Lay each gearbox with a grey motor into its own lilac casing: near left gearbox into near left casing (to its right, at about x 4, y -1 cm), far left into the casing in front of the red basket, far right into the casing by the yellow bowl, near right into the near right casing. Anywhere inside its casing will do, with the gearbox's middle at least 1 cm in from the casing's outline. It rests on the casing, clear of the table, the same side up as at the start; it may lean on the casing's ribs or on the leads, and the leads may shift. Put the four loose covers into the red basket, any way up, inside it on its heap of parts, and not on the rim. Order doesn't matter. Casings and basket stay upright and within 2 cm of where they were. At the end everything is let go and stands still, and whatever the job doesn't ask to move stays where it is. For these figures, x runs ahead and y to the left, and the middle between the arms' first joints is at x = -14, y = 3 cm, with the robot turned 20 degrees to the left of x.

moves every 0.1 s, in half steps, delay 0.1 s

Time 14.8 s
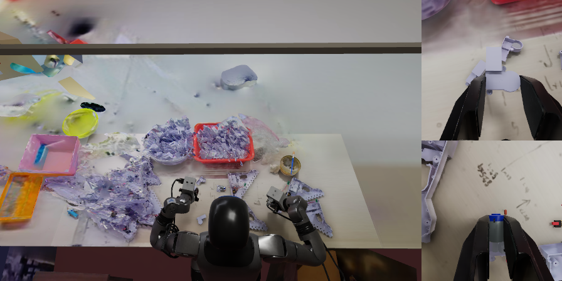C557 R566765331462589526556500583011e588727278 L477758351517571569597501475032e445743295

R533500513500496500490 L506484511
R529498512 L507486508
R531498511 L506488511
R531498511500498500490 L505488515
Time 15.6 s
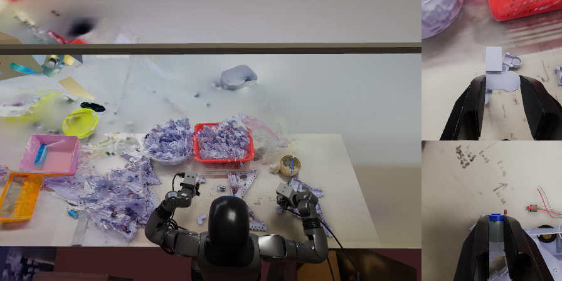C557 R577764335461588525553500585011e589724280 L478753356515570570597502476032e442736301

R526500509499498503490 L508492527
R526500511 L508490533504498499490
R531500511499496503490 L506492534
R532500507 L504492532
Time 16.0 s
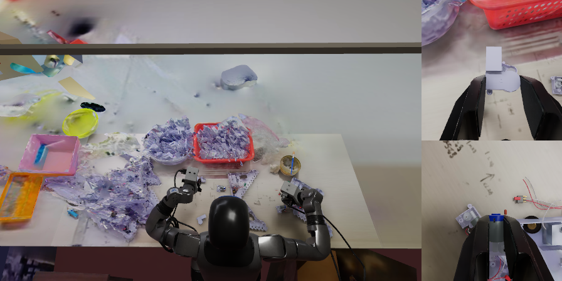C557 R582764337460588525551499586011e590721282 L480752360517569570597500476032e443734305

R527502504 L504492532503496501490
R521504502e504482507 L505492534
R518502503e504480507 L507492536
R514502504500498500490 L503492537
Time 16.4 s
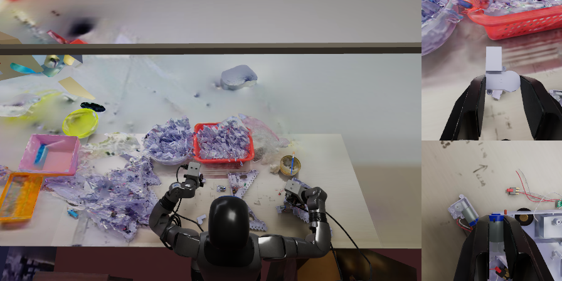C557 R586764338460589523550500587011e590720284 L482751365517569571597500477032e445734309

R510502505 L505492534503498501490
R514500504 L505492536504496501490e526504523
R514502504 L505490536504496501490e529506524
R513502502 L501488531505498503490
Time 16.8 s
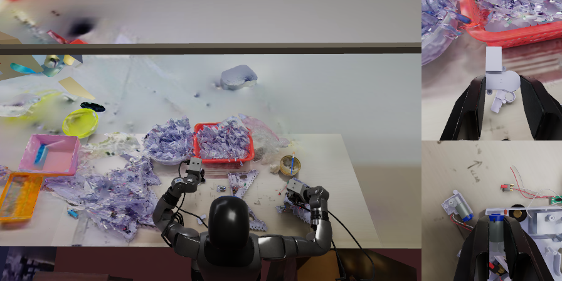C557 R588764339459588524549499587011e591719286 L484751371516569571598500478032e449734314

R511504503e502488508 L498486532505496503490
R509504501e502486508 L503486535505498503490
R509502503 L508486537
R507502502 L505488536505498503490
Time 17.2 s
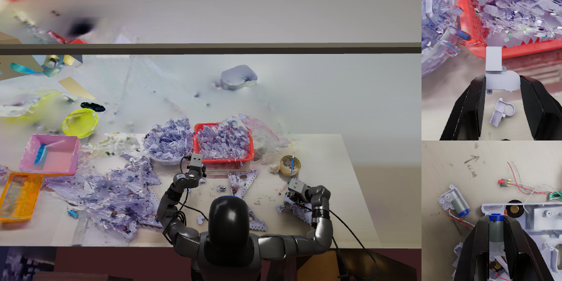C557 R589764339460589523548500587011e591718287 L485749376515568572598501479032e452733317

R509500503 L507490536e526496521
R509502503 L509488535e526494521
R509502503500498500490 L508486537504498501490
R509504501 L500484532504496501490
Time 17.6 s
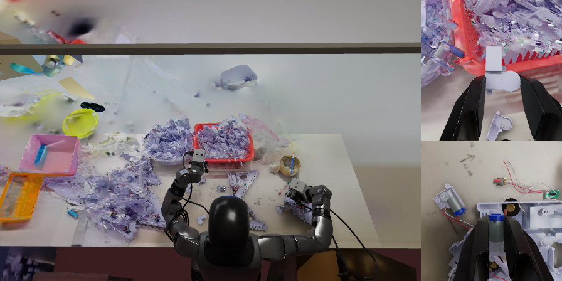C557 R590764340459588524549499587011e590718288 L487749381515567572598501479032e456732320

R509506501 L506488532
R509506501e501490508 L508486533506498500490
R509504503e501488510 L510484537506498500490
R509504501 L508486537506498500490
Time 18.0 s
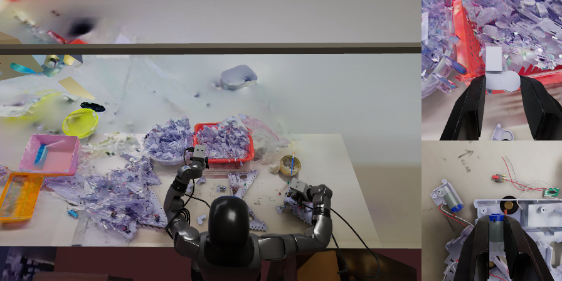C557 R592765340459589522547499588011e590718290 L488748386514567573598501481032e459730323

R507506502 L510484539
R507504502 L506486534
R507508502 L508490533
R508510504 L509494535505498503490
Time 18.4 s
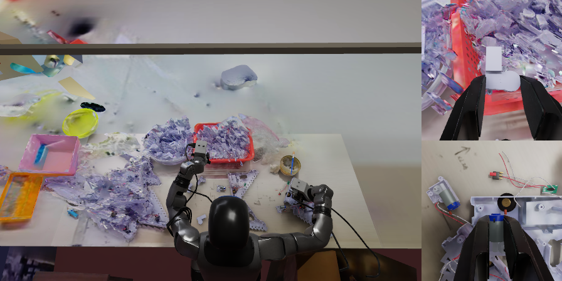C557 R593766341459588523548499588011e590717291 L489748392514566574598500482032e462727326

R509510503 L510494537507498502490
R509512501 L507498536507498502490
R507512502 L506504532507498502490
R504512501 L507502527507500502490
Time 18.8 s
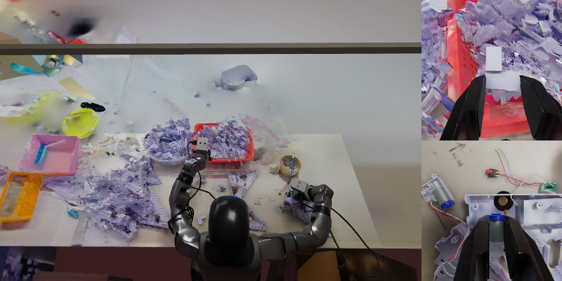C557 R594767342459588523548499588011e589718292 L491750396513566574599500483032e465725328

R504510501 L504504526507500502490
R503510501e499494509 L505506523507500502490
R503508501e499492509 L507506521
R500508500 L505502517507500502490
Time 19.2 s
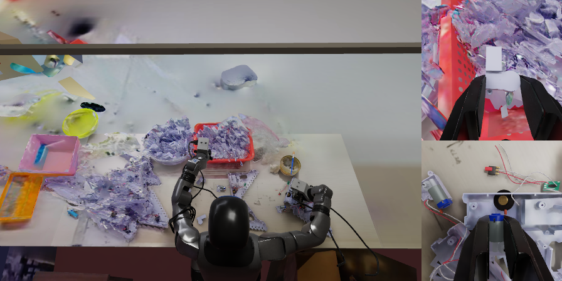C557 R594769342459589522547500588011e589719294 L491754399512566574599500484032e467725328

R502508499 L505502515
R503504501 L506498513
R503504501 L506500511
R501504502 L505496509
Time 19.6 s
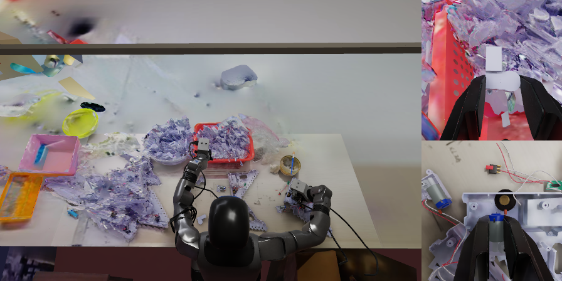C557 R594770342459589522547500588011e589718294 L492757401511565575599501484032e469726329

R501506502 L505496509
R501504502500500500519 L504490507504502501519
R503502501500500500519 L504488507504502501519
R503500501499500498515 L504486507504502501515
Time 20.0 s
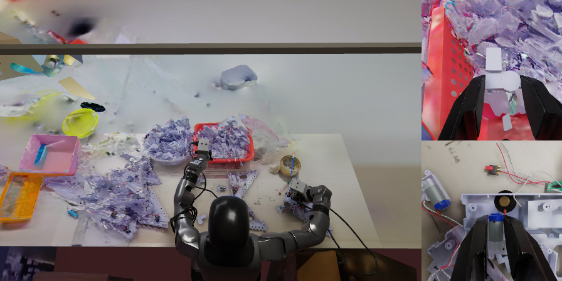C557 R594771342459588522547500588021e588719294 L492759401512565575599500484040e469726329

L504486505
L502486506
L502486506
L504488505
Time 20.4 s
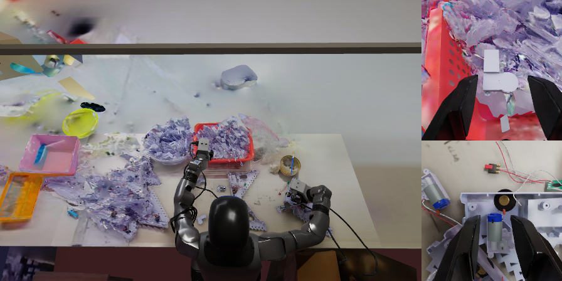C557 R594771342459589522547500588029e588719295 L492758401512564575599500484049e469726329

R504488499 L504480501
R504476499 L501472497
R502478499 L503474497
R501476497 L503470495
